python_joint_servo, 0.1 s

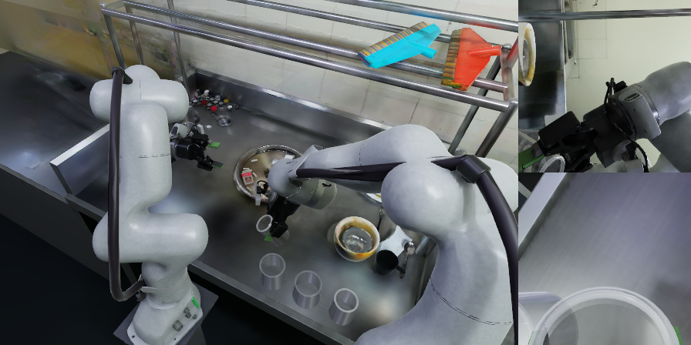R joints 11 22 38 -128 25 144 -96, 307 161 111, -33 34 -88, 82 56 -9, 64. L joints 32 35 16 -113 -63 61 67, 441 417 225, 16 -99 6, -1 6 100, 87. Camera -274 -129 984, 64 35 -69, 48 -88 0
right.servo_j([0.187, 0.383, 0.664, -2.227, 0.433, 2.509, -1.672])
right.gripper.move(0.064)
left.servo_j([0.555, 0.614, 0.275, -1.976, -1.104, 1.073, 1.169])
left.gripper.move(0.087)

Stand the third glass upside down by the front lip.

right.servo_j([0.148, 0.531, 0.699, -2.058, 0.431, 2.307, -1.854])
right.gripper.move(0.024)
left.gripper.move(0.088)
